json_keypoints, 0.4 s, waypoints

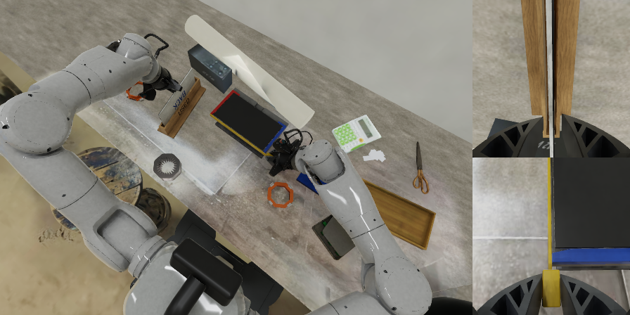R 446 51 101, 5 58 -81, 100 -8 0, 12. L 443 479 166, 34 4 -94, -13 99 0, 24. Camera 119 -26 954, 28 20 -94, 57 -82 0
{"right": {"points": [439.9, -18.8, 198.6, 429.6, 52.4, 101.2, 461.4, 49.9, 101.2]}, "left": {"points": [402.1, 474.0, 278.3, 440.0, 500.7, 165.5, 445.5, 457.1, 165.6]}}

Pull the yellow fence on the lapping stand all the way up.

{"right": {"points": [439.6, -18.1, 201.4, 419.8, 53.6, 104.0, 469.5, 50.1, 104.0]}, "left": {"points": [402.2, 474.1, 278.2, 440.1, 500.6, 165.4, 445.5, 457.3, 165.5]}}
